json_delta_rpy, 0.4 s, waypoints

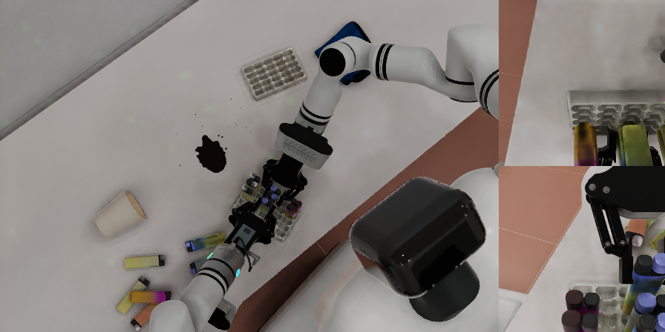R 262 -35 21, -16 63 -76, 97 25 0, 26. L 251 8 75, 19 -79 -58, 97 23 1, 22. Camera 117 178 1203, 18 -18 -97, -70 -71 0

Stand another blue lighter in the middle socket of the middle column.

{"right": {"position": {"x": 0.1, "y": 0.0, "z": 0.2}, "grip": 0.43}, "left": {"position": {"x": 0.0, "y": -1.9, "z": -6.8}, "rotation": {"roll": 0.1, "pitch": 0.1, "yaw": 0.0}, "grip": 0.00}}
